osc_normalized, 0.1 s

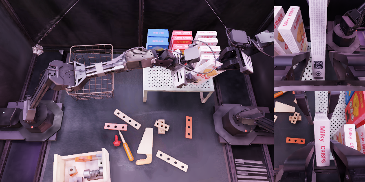R 132 -293 331, 0 65 -76, 100 1 0, 20. L 128 -224 262, 5 -85 -53, -100 -5 -2, 38. Camera -293 8 957, 44 0 -90, 2 -100 1

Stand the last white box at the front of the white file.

[0.000, 0.000, 0.000, 0.000, 0.000, 0.000, 1.00, -0.024, 0.104, 0.083, 0.000, 0.000, 0.000, -0.38]
